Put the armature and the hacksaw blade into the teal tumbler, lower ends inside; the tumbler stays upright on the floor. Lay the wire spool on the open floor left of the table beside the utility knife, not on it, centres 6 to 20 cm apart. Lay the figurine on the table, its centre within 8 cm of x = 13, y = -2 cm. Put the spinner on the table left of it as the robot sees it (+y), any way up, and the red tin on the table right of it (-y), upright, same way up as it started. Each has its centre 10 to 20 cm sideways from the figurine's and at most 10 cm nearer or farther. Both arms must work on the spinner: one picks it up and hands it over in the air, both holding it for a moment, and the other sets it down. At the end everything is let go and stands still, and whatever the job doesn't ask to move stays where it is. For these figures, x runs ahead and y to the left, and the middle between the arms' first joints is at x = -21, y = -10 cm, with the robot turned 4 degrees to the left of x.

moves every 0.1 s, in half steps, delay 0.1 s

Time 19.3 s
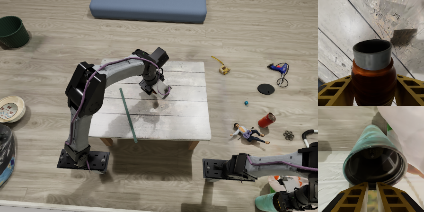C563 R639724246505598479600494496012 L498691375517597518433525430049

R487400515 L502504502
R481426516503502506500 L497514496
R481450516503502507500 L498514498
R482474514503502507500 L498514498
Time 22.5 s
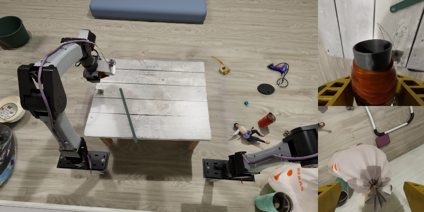C563 R684685285540592508584467457089 L422688386499598521509521403049

R603574625555524477500 L363554473509446504490
R588602609549520480500 L371566474511448506490
R574626600546516483500 L374572477513448506490
R558644589540512486500 L374576481514448508490
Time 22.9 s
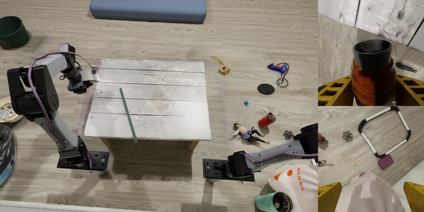C563 R695700303546586522577474443089 L401701378494598517535518408049

R553646586538510487500 L374586481512448508490
R549640584538508485500 L377598473510448508490
R547636585537508483500 L379600464508450509490
R543636586537506483500 L378598458508450509490
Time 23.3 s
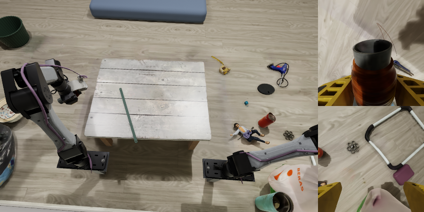C563 R699726314546583532575483436089 L383718371489598516558519421049

R541634588538506485500 L378596456508448509490
R541626588538504485500 L379596452508448511490
R541616588537504483500 L382596445506448511490
R534604581536504485500 L388598438506450511490
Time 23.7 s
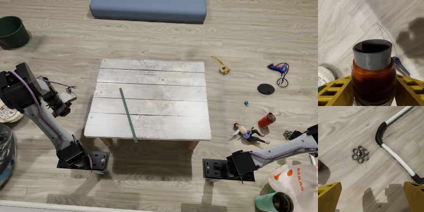C563 R701752326547578541573492432089 L366736361485598513577520439049

R524598575534502487500 L389598432504450511490
R515576558529502490500 L392596427504450511490
R511558547525500491500 L392592427504450511490
R508532531519500492500 L396582434505452513490
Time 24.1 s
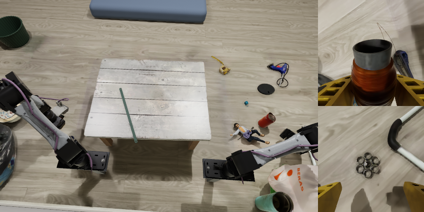C563 R702768335549573548571498430089 L353755346483598507590519460049

R510516522515500491500 L403574437505456513490
R505508515511498492500 L421560448504464511490
R502506512509498492500 L438552453502470510490
R498508509509498494500 L459544467500478508490
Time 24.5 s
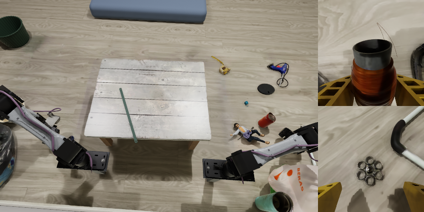C563 R704769338551570550571499429089 L341767337478597506595522479049

R493512505507496495500 L471544477499484506490
R493512505507496495500 L481544487499490506490
R493514505507496495500 L484544491499492504490
R493512503506498497500 L486538492499494504490
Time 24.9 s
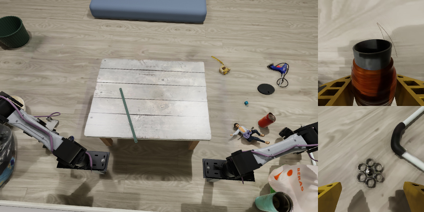C563 R704769338551569552571500430089 L340775335477597505596523483049

R498504502 L487532494499494504490
R504494501 L487524494499494504490
R506492501 L487520494499494504490
R504496499 L489514494497494505490
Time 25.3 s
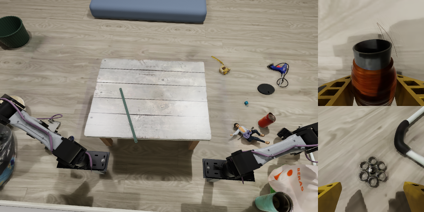C563 R703770339551567553572501430089 L339780335477597505596524483049

L490508492496494503490
L492504491496494503490
L492502491496494503490
L492502491496494503524
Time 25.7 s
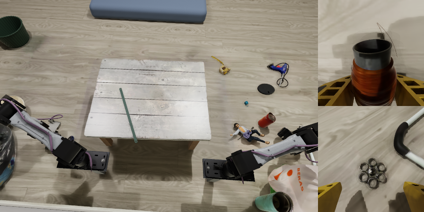C563 R703770339552567553572500430089 L339780335476597506595524483049

L494502491496494503524
L494502491496494503518
L504506489
L510506488
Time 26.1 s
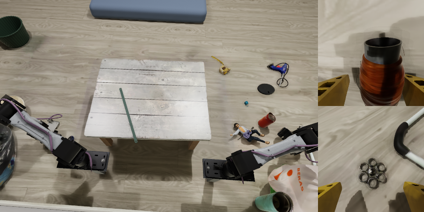C563 R703770339552567553572500430089 L337780335473596505595527485070

L510506490
L511506492
L511506494
L511506496
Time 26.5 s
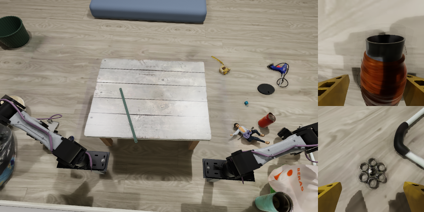C563 R703770339552567553572501430089 L336780334473596504595527486070

L511506496
L507504497
L506502499
L504500499
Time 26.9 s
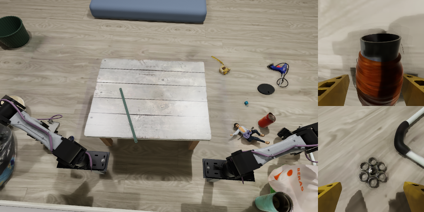C563 R703770339551567553572501430089 L337781334474597503595526485070

hold
hold
hold
hold
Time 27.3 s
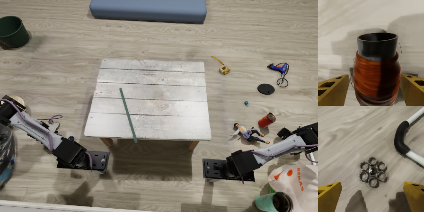C563 R703770339551567553572501430089 L338781334475597503596525485070

hold
R505504503
R507510505
R514522508500502498500
R512538508
R503554507497504505500
R496562509497506507500
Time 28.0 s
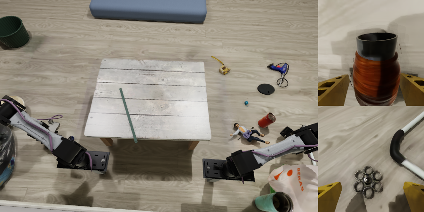C563 R709771340554565554571499429089 L338781334475597503596525485070

R494558509497504507500
R496552509497504505500
R495546505497504505500
R493542503497504505500
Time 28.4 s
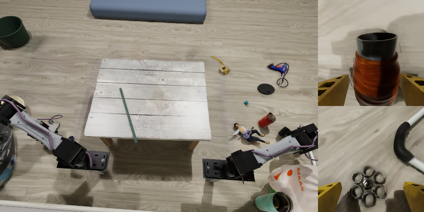C563 R710777342554566552570499428089 L338781334475597503596525485070

R488538502
R488536500
R486532501
R487528498
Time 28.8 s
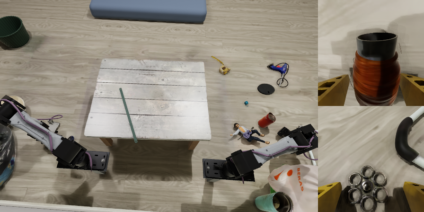C563 R710779343555566552569500428089 L338781334475597503596525485070

R487524498
R488522500
R488520500498500502493
R488520500498500502493
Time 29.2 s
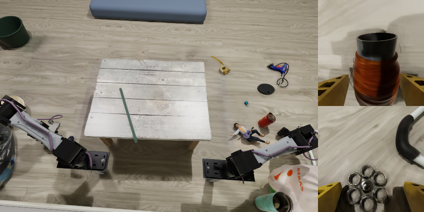C563 R710780342555566551569500427086 L338781334475597503596525485070

R487520498498500502486
R492512500500500502486
R498506498500500500486
R497506496498500500486
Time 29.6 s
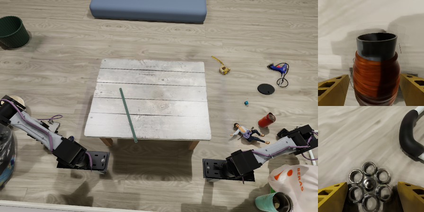C563 R709782343554567551569500428067 L338781334475597503596525485070

R497506496498500500486
R495506497498500502486
R495506497498500502486
R495506497498500502493
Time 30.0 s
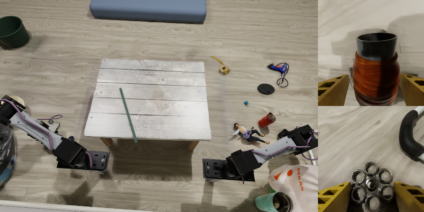C563 R709782343554567552569500428060 L338781334475597503596525485070

R497496496498500502493
R500488498498500502493
R500466498
R500444498
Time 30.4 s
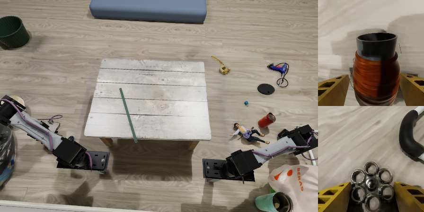C563 R709782343554567551569500427060 L338781334475597503596525485070

R502420500
R515398505
R531394512504498491490
R544392518507498484490
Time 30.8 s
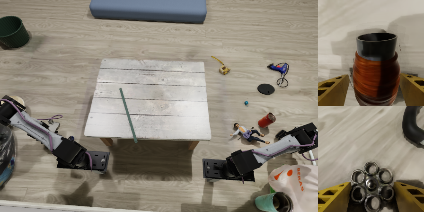C563 R703779340549573549568503427060 L338781334475597503596525485070

R548404519507498484490
R542420516507498484490
R538430515506498487490
R536434516506498487490
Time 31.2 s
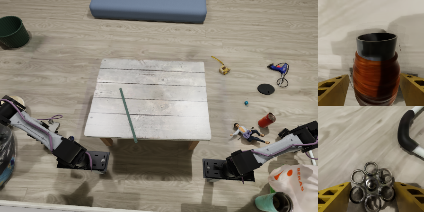C563 R704776341550572549568502427060 L338781334475597503596525485070

R538432515506498487490
R538432517508498486490
R538434515508498486490
R533446514506498489490
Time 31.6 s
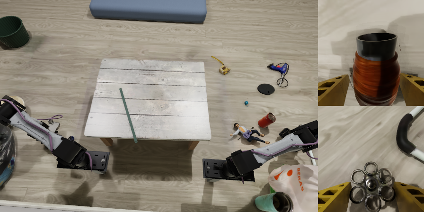C563 R706771341551570549568501427060 L338781334475597503596525485070

R520466510504498491490
R505490505
R496504503
R494508501
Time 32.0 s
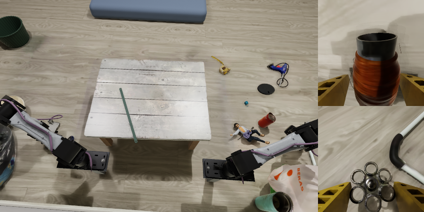C563 R710766343554567551569500427060 L338781334475597503596525485070

R494508499
R494510499
R494510499
R494510499
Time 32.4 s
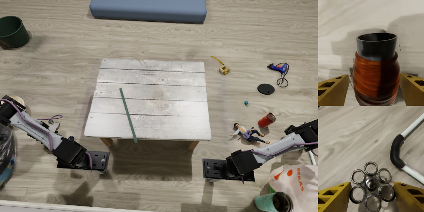C563 R710766343554567552569500428060 L338781334475597503596525485070

R493510497
R493510497
R493510497
R496508499
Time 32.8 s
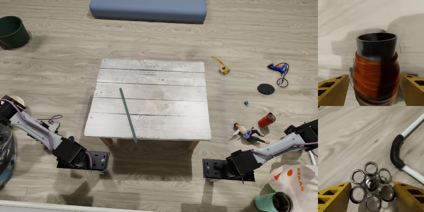C563 R709766343554567552569500428060 L338781334475597503596525485070

R495508497
R483488516503500504490 L502486500
R470468534505498503490 L504472499
R449430565511496504490 L509440506502502502505
R451376595518494499490 L504412520507502503505
R461330613525494493490 L513390546515508505514
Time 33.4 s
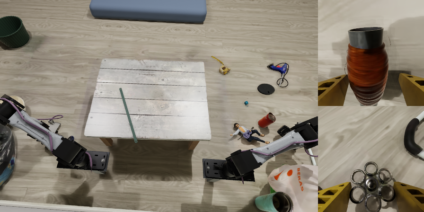C563 R696768347546572553571506430060 L341775332476597503596524485073

R469308618530496488490 L526384574522512508512
R459316607531498492490 L551386596528518507512
R441336597528500499490 L561390608534520506507
R425352586527498505490 L566388610540522505505
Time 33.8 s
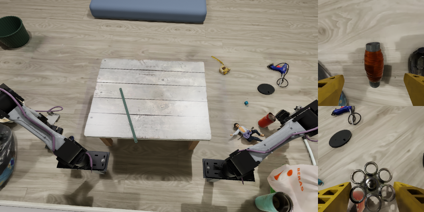C563 R686743364545563563575512435060 L348756344474595515593529477088

R418356581526498507490 L566384610542522504500
R417350575526498507490 L571382605543522502500
R416344573526498507490 L575380604543522500500
R411344568526498509490 L584380598544524496500
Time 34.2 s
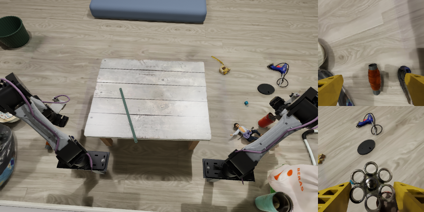C563 R669724376538559571577522440060 L360738359476590536589536470088

R406350561527498511490 L591382591542526494500
R398362550523496516490 L597382583541528490500
R390372541520496519490 L604384576539528489500
R381382537520494521490 L610386565536530485500
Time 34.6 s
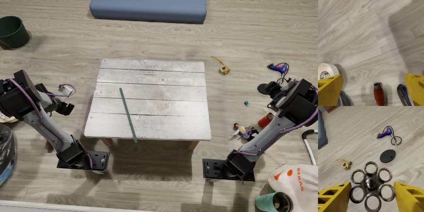C563 R652702385532551580579533448060 L375719373484580558583542464088

R372392533521494525490 L617386557533532483500
R361412527521492526490 L619388549531534480500
R353428522520490531490 L622388544528534478500
R348444513520488533490 L627390535526536477500
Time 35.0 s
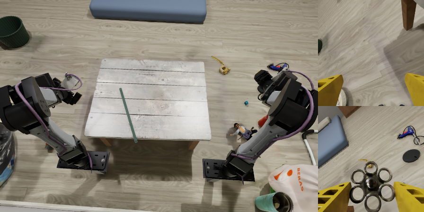C563 R629689391519546587579546459060 L393700382501569573578545457088

R347446509523488534490 L628388529526536477500
R345442501527488536490 L629386524526538475500
R347436499529486535490 L628380522526540475500
R348430490530486539490 L632380520526542475500
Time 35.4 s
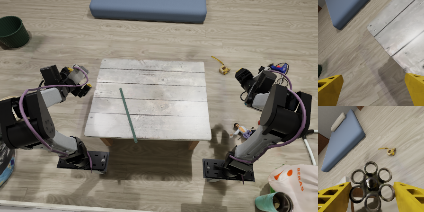C563 R601687390500542591572562470060 L413684385523558578572544447088

R351426486530484541490 L638380517528544474500
R353426475527484544490 L648396506527548472500
R354428469525482546490 L652410497527552470500
R358428458522480549490 L659428488529556470500
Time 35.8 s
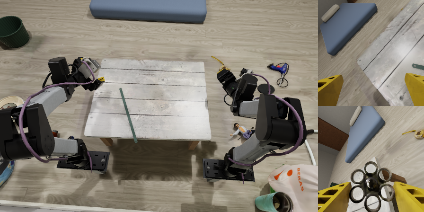C563 R574681384480533592561578485060 L436671385548546575562542434088

R360430449520480551490 L661436481531558470500
R364430438516478554490 L662452465531560468500
R367428432513476557490 L660468455527562468500
R378426426509474559490 L654474440527562468500
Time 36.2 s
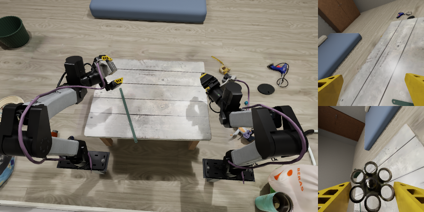C563 R548677373456523587542591497060 L462667379575530559545542421088

R385426420505474560490 L650466433527562468500
R400430421501476557490 L640462420529562468500
R412434423498478553490 L632460414527562468500
R438442443498486545490 L611462412525556471500
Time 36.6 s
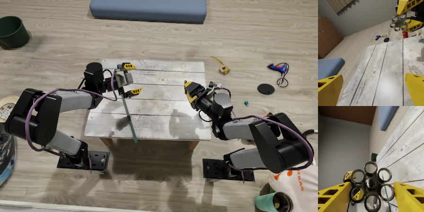C563 R528670358436512576518598500060 L486667367594516531522543412088

R459448455499490539490 L597466412521550474500
R481458477499498529490 L571468425518540478500
R494462489502502522490 L554472441515532481500
R502466500505506515490 L532478463512520486500
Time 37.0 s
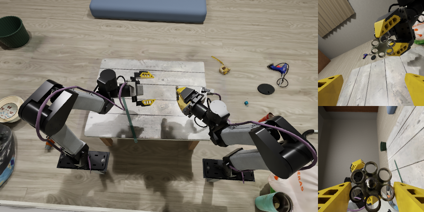C563 R521668351429506570505600497060 L500665354600505508505548412088

R505470503506506511490 L518484478508512488500
R505474505505508507490 L510488490505506493500
R507476505505508507490 L505490495503502493500
R507476505505506505490 L504494499
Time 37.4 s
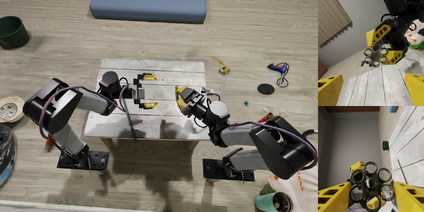C563 R521666351429504570502600497060 L502663351600502503502550413088

R507480507505506505490 L504496499
R505484505505506503490 L504498499
R503492506502504502490
R503494504
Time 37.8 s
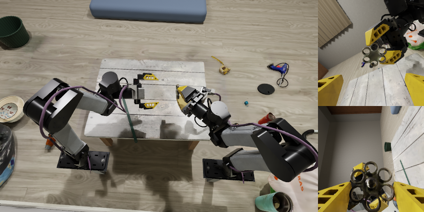C563 R522665351431502572501600498060 L502663351600500503502550414088

R500494502
R500492500
R500494500
R498496500
